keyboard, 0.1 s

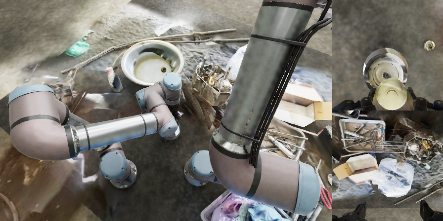R 413 328 467, 26 88 40, -82 -2 57, 87. L 13 885 455, 0 100 0, -73 0 68, 53. Camera 1037, -2 87 48, 100 2 0

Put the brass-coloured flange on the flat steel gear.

L> r1 x11
